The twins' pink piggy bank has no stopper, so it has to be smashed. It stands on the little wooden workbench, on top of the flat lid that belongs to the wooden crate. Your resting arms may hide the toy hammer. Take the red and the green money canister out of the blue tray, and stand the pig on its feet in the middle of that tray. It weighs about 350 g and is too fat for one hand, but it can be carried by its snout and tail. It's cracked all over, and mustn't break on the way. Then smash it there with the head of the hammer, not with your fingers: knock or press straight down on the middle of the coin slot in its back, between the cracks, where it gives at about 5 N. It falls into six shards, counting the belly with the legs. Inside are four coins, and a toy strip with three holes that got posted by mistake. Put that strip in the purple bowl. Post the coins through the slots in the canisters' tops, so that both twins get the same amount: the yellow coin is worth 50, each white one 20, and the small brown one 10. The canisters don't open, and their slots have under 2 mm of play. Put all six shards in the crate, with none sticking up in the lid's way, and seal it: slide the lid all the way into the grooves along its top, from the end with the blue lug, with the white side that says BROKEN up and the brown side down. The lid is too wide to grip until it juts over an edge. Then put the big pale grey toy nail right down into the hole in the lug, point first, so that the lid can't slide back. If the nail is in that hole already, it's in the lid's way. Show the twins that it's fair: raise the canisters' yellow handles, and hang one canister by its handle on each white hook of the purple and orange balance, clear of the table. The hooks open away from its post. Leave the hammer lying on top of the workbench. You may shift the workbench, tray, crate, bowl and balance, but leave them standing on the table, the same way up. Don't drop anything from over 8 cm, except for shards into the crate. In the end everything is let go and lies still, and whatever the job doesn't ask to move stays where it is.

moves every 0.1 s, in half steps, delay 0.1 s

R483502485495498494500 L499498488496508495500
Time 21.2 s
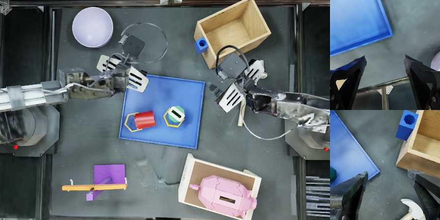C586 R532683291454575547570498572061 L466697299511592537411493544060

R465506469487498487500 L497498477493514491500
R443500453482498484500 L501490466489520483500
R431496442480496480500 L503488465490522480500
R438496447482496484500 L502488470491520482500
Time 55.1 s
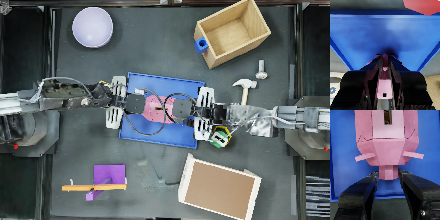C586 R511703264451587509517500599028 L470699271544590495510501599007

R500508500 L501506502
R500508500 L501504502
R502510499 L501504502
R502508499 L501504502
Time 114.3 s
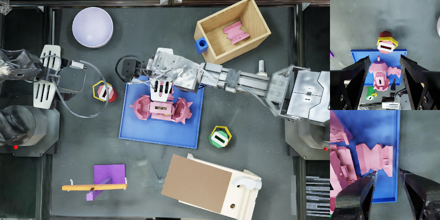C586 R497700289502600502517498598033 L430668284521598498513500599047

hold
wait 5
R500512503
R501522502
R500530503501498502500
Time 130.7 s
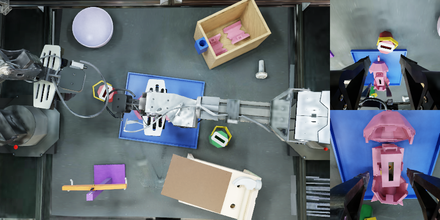C586 R491694266498600503512498599057 L430668284521598498513500599047

R513536507499502493500
R513532507499502493500
R512530506499502493500
R512530506499502493500
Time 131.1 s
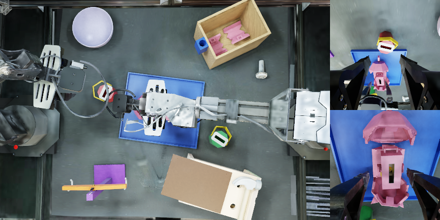C586 R491695266498600503512498599057 L430668284521598498513500599047

R512530509499502493500
R511522507
R507512505
R502508503
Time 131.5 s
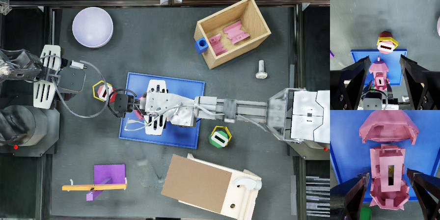C586 R493698266501600502512498599057 L430668284521598498513500599047

R501504502
hold
hold
hold
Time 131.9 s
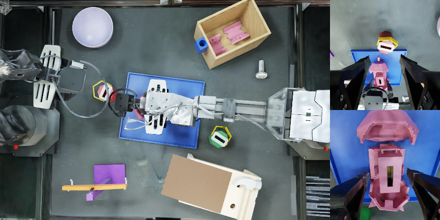C586 R493698267501600502512498599057 L430668284521598498513500599047

R499498498500500500473
R501502502500500500473
R498498501500500500484
R499498498500500500485
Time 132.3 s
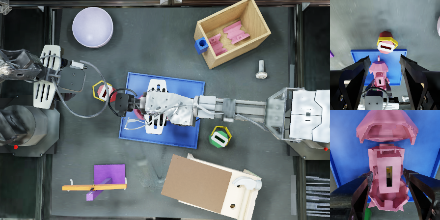C586 R493698267501600502512497599046 L430668284521598498513500599047

R499498498500500500485
R500500500500500500485
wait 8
R497474500500500503490
R492446499499498506490
R492416503501498507490
R497394505501498507490
R518386526501492507490
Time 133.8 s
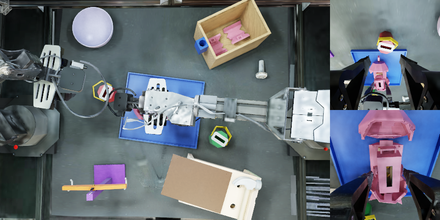C586 R493693267502600502512497599046 L430668284521598498513500599047

R540390547501488504490
R551412562501486504490
R555438563501486504490
R553456555500488503490
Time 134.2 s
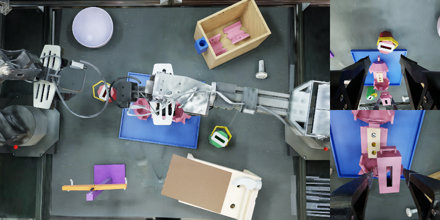C586 R500678274501600503504497600046 L430668284521598498513500599047

R556470555500486503490
R559476558500486503490
R555480556500486503490
R556484558501486502490
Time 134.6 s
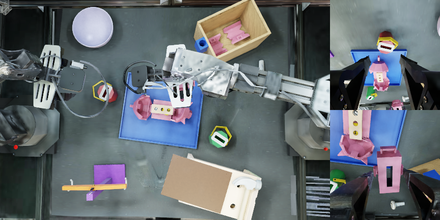C586 R509674285501600503495498600046 L430668284521598498513500599047

R557488557501486502490
R556490555500486503490
R556492558500486503490
R558492561500486503490
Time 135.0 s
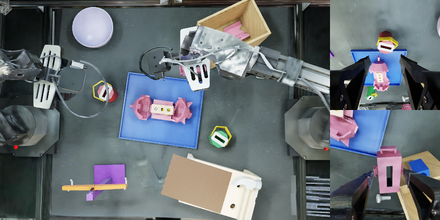C586 R519674296501600503485497599046 L430668284521598498513500599047

R555492556500486503490
R556494555501486502490
R556494555501486502490
R555494553501486502490
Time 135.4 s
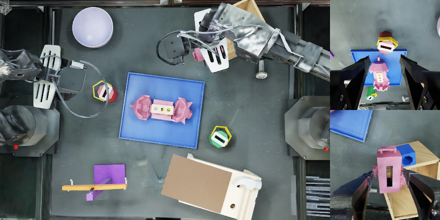C586 R528673306501600503476497597046 L430668284521598498513500599047

R556494558500486503490
R559496558500486503490
R556496555500486503490
R552512550500488500490
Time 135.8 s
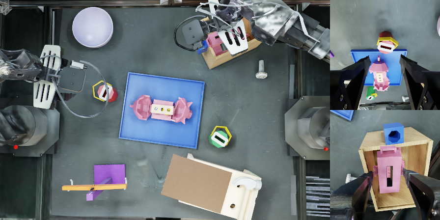C586 R538673317500600503467497594045 L430668284521598498513500599046

R550530547499488498490
R541534536499490498490
R529556523497494500490
R516572510
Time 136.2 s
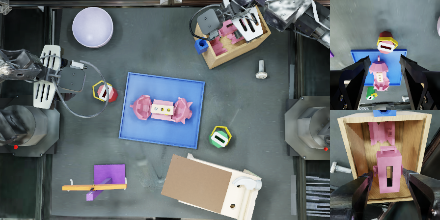C586 R545675325500600504460496592045 L430668284521598498513500599046

R507566502
R503558498
R505552496
R503548495
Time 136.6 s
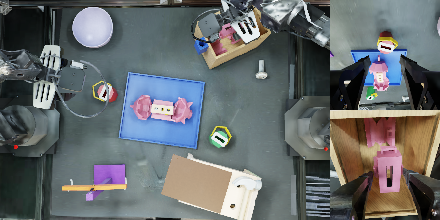C586 R547686327499600504459496591045 L430668284521598498513500599046

R505542496
R503530495
R505528493
R505526493
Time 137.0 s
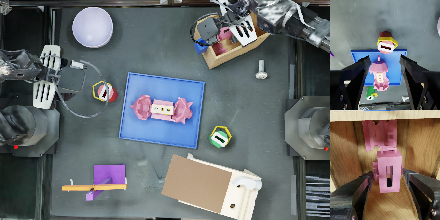C586 R547691327499600504459496591045 L430668284521598498513500599046

R503528495
R505526493
R505526493
R505526493
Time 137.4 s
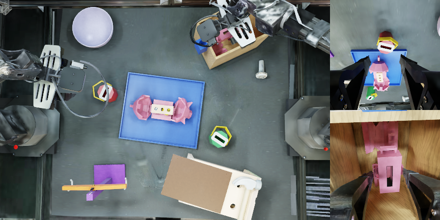C586 R547694327499600504459496591045 L430668284521598498513500599046

R506520495
R505516493
R505510493
R505512493
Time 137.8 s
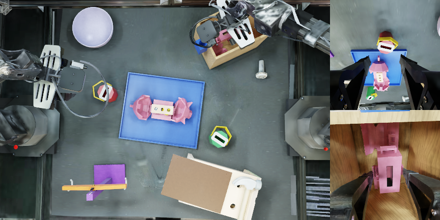C586 R547695327499600504459496591045 L430668284521598498513500599046

R505510493
R503510495
R503508495
R503506498
hold
